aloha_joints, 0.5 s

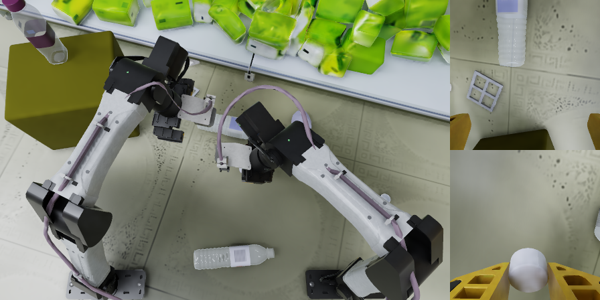R joints 39 99 87 -63 -10 -47, 272 -53 161, 7 29 -95, 100 -6 6, 26. L joints -26 117 122 -79 7 76, 392 101 211, 19 -22 -96, -95 19 -23, 89. Camera 58 -1 893, 34 0 -94, 0 -100 0
[-0.447, 2.042, 2.125, -1.386, 0.119, 1.323, 0.95, 0.673, 1.735, 1.511, -1.104, -0.175, -0.820, 0.28]

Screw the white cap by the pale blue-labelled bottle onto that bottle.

[-0.573, 2.259, 2.224, -1.267, 0.072, 1.218, 0.96, 0.706, 1.233, 1.199, -1.001, -0.434, -1.686, 0.15]
